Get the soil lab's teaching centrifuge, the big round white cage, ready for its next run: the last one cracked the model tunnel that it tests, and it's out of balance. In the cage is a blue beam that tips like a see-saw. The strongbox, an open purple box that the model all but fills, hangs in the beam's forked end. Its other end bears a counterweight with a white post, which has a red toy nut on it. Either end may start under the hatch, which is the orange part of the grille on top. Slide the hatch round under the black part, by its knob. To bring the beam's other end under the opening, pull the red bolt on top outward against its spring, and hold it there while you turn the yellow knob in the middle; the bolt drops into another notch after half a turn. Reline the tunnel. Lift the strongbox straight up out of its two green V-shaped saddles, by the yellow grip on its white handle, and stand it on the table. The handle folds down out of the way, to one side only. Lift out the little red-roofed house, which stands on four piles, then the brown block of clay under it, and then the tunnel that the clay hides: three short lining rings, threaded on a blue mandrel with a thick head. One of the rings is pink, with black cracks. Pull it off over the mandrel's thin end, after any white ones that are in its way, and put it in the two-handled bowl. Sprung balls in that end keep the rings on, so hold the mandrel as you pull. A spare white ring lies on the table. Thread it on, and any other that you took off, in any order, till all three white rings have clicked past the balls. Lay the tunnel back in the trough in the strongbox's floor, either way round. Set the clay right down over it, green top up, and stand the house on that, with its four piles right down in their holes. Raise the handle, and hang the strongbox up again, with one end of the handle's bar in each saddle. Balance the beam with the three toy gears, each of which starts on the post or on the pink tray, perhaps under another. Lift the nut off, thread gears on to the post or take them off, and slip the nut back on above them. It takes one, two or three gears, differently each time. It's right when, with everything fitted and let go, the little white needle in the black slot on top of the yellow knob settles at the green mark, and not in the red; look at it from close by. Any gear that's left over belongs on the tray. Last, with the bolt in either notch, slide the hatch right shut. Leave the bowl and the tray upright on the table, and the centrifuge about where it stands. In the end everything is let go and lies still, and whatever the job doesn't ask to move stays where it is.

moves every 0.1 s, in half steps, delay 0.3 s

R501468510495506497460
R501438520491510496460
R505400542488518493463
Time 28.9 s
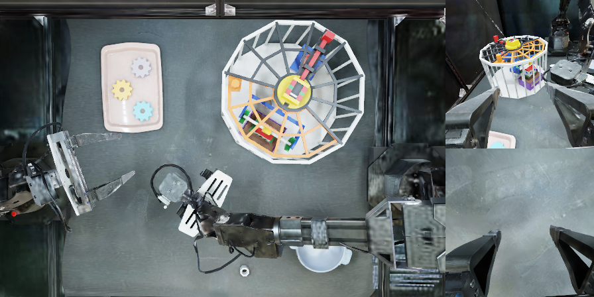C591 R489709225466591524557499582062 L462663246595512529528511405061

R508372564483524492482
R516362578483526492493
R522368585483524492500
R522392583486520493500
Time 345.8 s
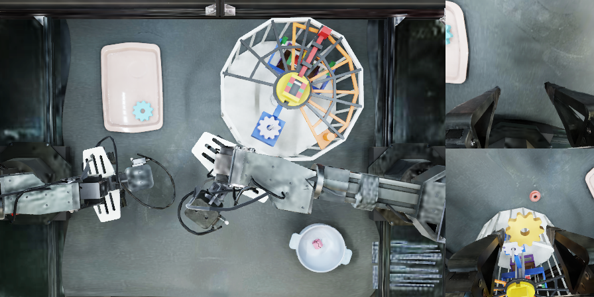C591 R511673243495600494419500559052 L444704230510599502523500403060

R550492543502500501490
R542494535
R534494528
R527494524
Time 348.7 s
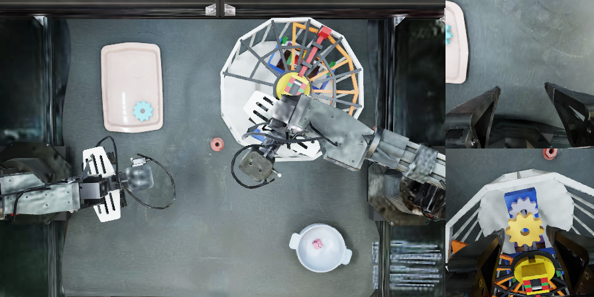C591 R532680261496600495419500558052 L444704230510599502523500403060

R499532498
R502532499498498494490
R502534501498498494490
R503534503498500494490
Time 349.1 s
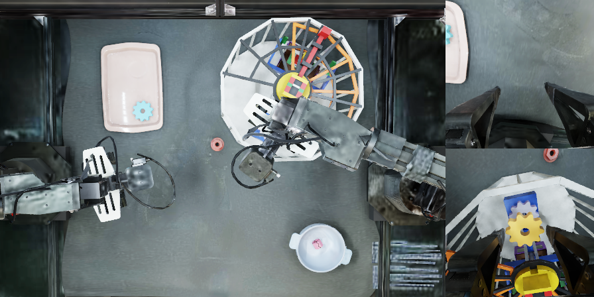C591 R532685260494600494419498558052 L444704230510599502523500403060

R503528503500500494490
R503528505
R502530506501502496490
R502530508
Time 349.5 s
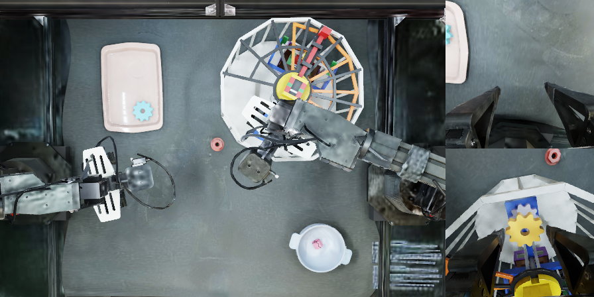C591 R531688259494600493418499558052 L444704230510599502523500403060

R504524507
R505520505
R505516505
R505516505
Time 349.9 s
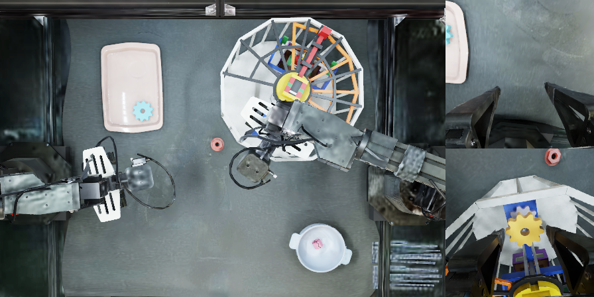C591 R530690259493600494418498558052 L444704230510599502523500403060

R505516505
R505514505
R505508505
R505506505
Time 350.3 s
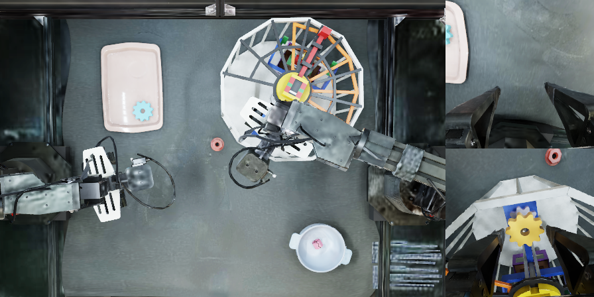C591 R530690259493600494418498558052 L444704230510599502523500403060

R503504505
R503504505
R503502505502500499514
R503502503502500499508
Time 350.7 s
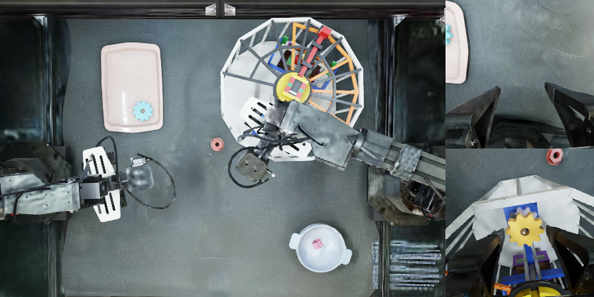C591 R530691259494600493418499558052 L444704230510599502523500403060

R503500503500500500505
R497498497
R494498493
R495498495
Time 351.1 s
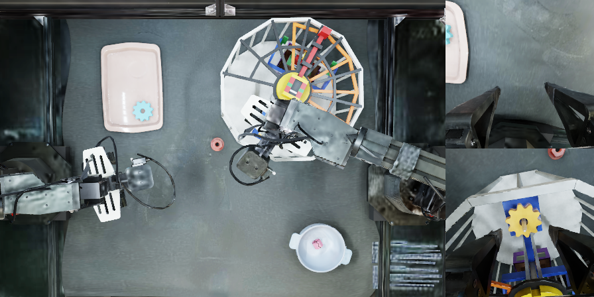C591 R532692260496600495419500558059 L444704230510599502523500403060

R497498495
R497498495
R492452500501500504500
R490408501504498507500
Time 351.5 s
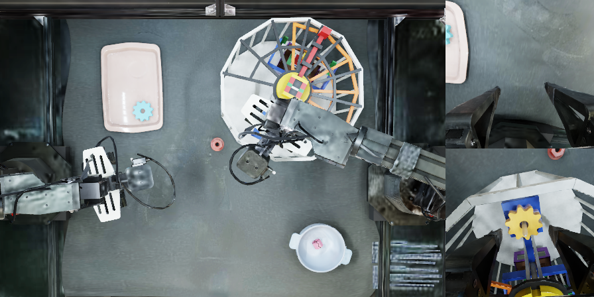C591 R532692260496600494419500559059 L444704230510599502523500403060

R488376501504494509500
R491366498504492507500
R495416497501492502500
R499462496500490500500
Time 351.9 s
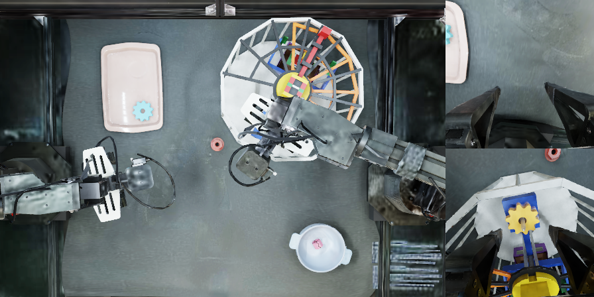C591 R531685260495600494419499558059 L444704230510599502523500403060

R499492496499492498500
R497500497499492498500
R496502499
R495500497
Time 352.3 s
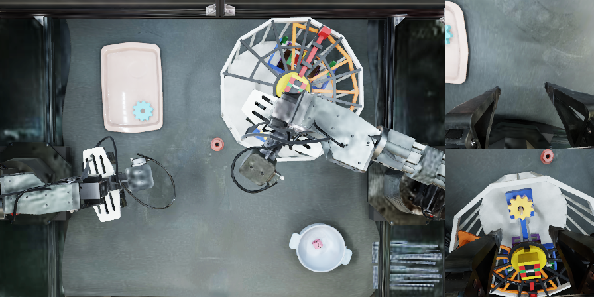C591 R531673260495600494416500555059 L444704230510599502523500403060

R496498499
R495496497
R495496497
R496496499
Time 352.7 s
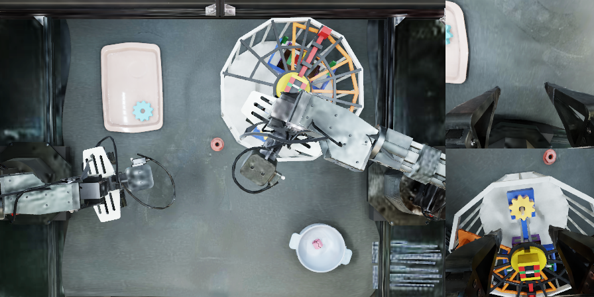C591 R531674260497600493415501553059 L444704230510599502523500403060

R495498497
R495498497
hold
hold
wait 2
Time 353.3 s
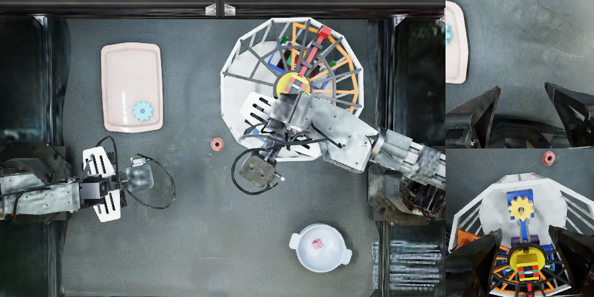C591 R530673260496600493415500552059 L444704230510599502523500403060

R484498486502506501480
R467496469502508499480
R455500448502510499489
R453506438502512499500
R457510439502512499500
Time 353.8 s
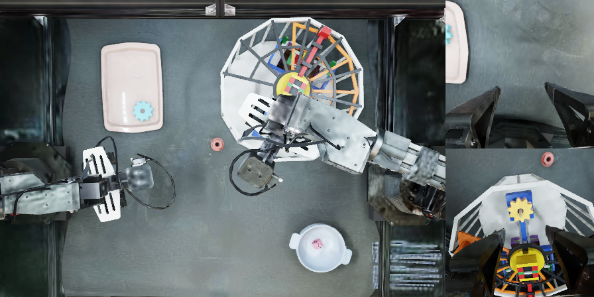C591 R529673258496600494416500554046 L444704230510599502523500403060

R461518438502510499500
R463526437502512501500
R465526437502510501500
R464540449502512501500
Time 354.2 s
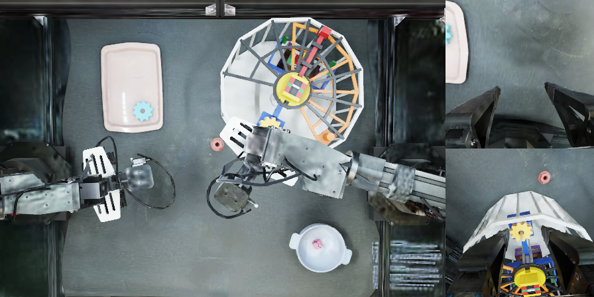C591 R521674248497600495419501559040 L444704230510599502523500403060

R461552463502514501500
R462554475502516501500
R467558500502514499500
R469560523502512501500
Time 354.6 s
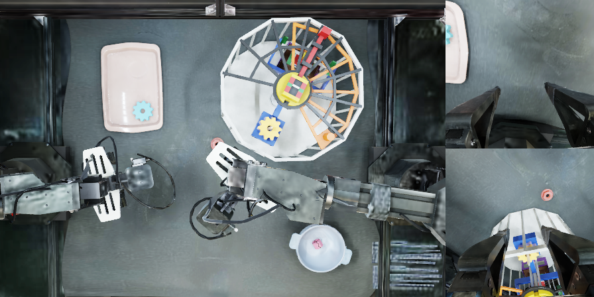C591 R515681237497600496424500565040 L444704230510599502523500403060

R472562534502512501500
R475560546502514501500
R477560554504516501500
R477558554503516503500
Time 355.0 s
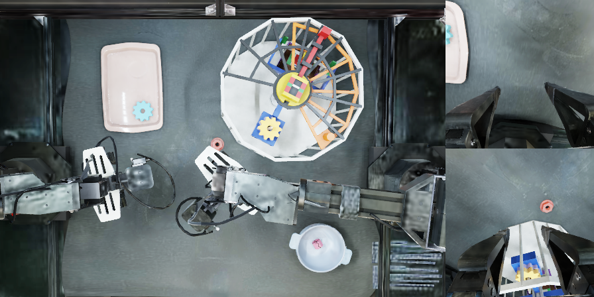C591 R509692236497600497428500569040 L444704230510599502523500403060

R478552549503514503500
R482544542502512501500
R485534537502510501500
R488528532502508501500
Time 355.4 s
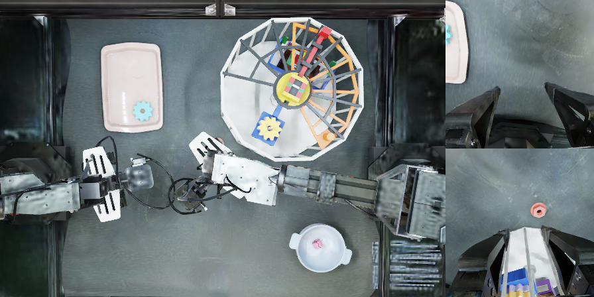C591 R505703242498600499433499574040 L444704230510599502523500403060

R489520528501508504500
R492516525501506504500
R495508520501506502500
R496506516
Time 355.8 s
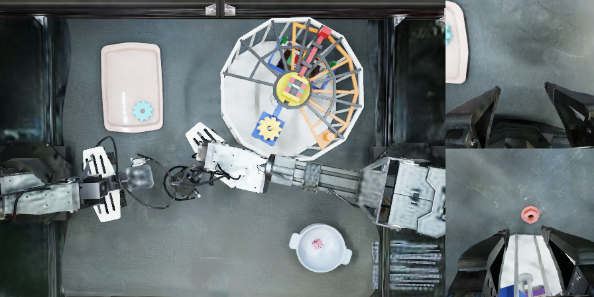C591 R503711247498600499436499577040 L444704230510599502523500403060

R495506514
R497508513
R497510513
R499508513
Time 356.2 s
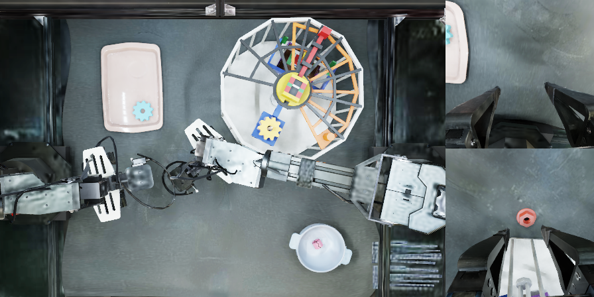C591 R502714248498600499437499577040 L444704230510599502523500403060

R501502512
R503500512
R503498512
R503498512
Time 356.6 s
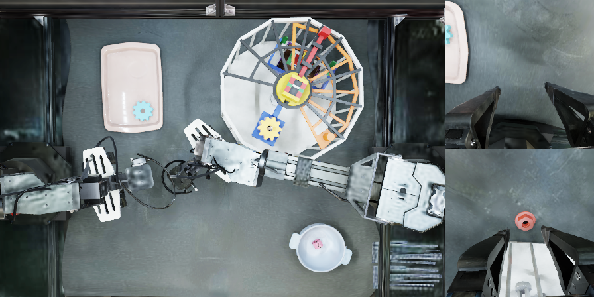C591 R501716248498600500437499578040 L444704230510599502523500403060

R505496511
R505496511
R503496510
R503496505
R503496503
R500494500
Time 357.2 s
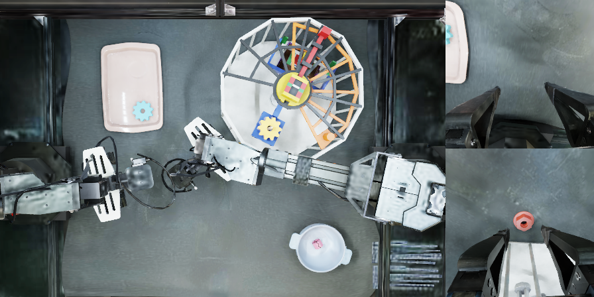C591 R501716249497600500438499578040 L444704230510599502523500403060

R500494500
R500494500
R500494500
R498492501
R498494501
R498496501
hold
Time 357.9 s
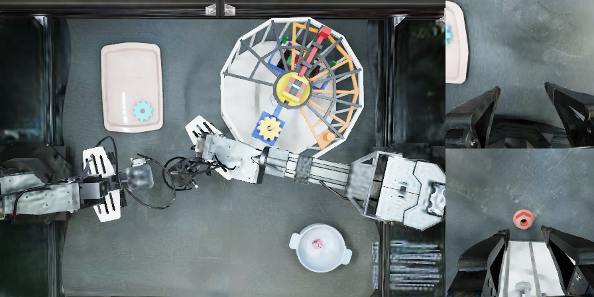C591 R502716250498600500438499579040 L444704230510599502523500403060

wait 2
R500512500
R500520500
R502526499499502498500
R504530499
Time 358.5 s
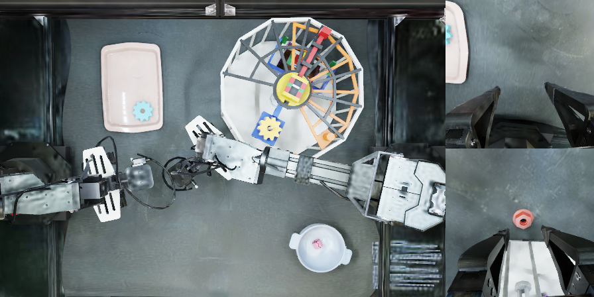C591 R502716250497600500438498579040 L444704230510599502523500403060

R506534498498500494500
R506534500500500494500
R506536498498500494500
R506538498498500494500
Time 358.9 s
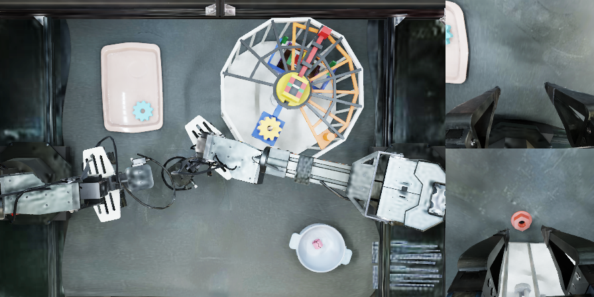C591 R501717250496600500439497579040 L444704230510599502523500403060

R506536498498498494500
R506530498498498494500
R506524498
R506524498
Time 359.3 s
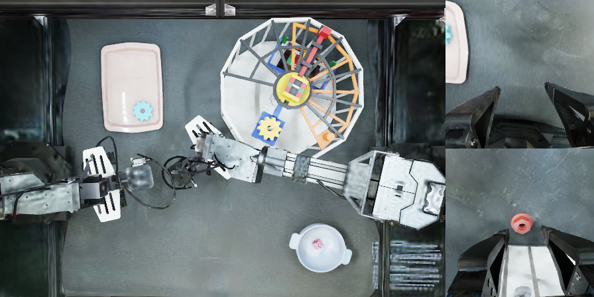C591 R501719250497600500439498579040 L444704230510599502523500403060

R506524498
R506522498
R504516499
R502510499
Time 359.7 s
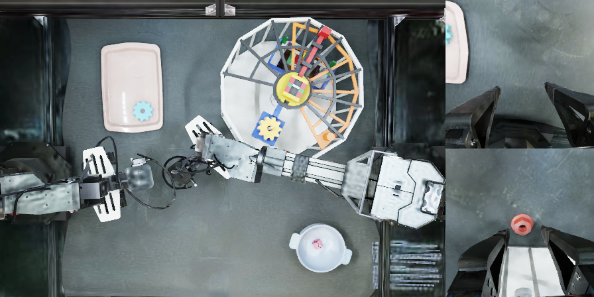C591 R501720250497600500439498579040 L444704230510599502523500403060

R500506500
hold
hold
hold
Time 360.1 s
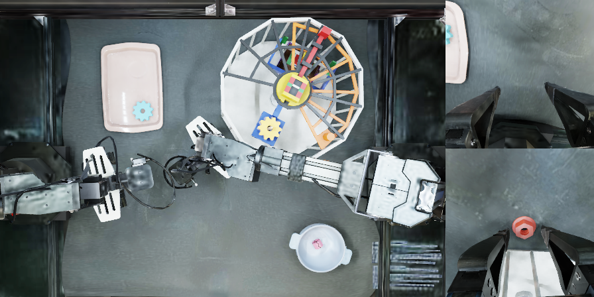C591 R502722250499600500438500579040 L444704230510599502523500403060

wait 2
R498498501500500500475
R498498501500500500475
R500498500500500500486
R500498500500500500492
